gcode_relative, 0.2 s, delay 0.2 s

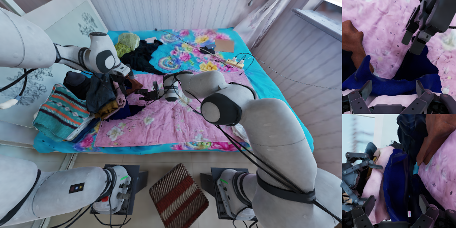R 558 298 123, -3 100 -3, 16 -2 -99, 89. L 557 370 174, -5 9 -99, -89 -45 0, 89. Camera 75 5 715, 48 3 -88, 3 -100 -2

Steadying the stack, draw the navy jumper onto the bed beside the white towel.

T2 G91 G1 X-2.0 Y3.7 Z3.4 A6.1 B2.7 C1.7 S89.2
